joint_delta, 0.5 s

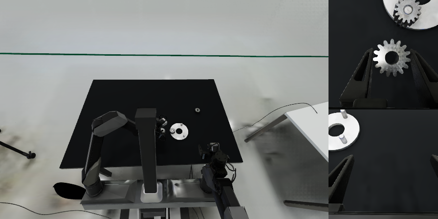R joints -1 1 -1 0 -2 0, 144 -339 133, 89 -3 -45, -3 -100 2, 94. L joints -64 110 -65 -13 22 11, 278 -64 70, 39 -51 -77, -81 -59 -2, 42. Camera -128 -49 930, 56 -3 -82, -3 -100 2

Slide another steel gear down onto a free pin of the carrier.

L448626261617498511487
